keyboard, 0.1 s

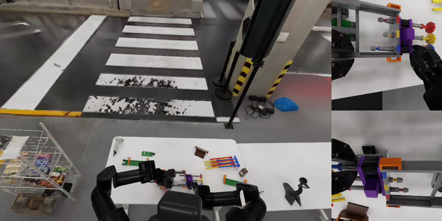R 269 1341 482, 1 71 71, 1 -71 71, 13. L 78 1311 476, 51 86 -1, -2 0 -100, 12. Camera 1398, 2 72 69, 100 -3 0

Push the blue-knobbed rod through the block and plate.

R> d1 f1 s1 z20 L> x12
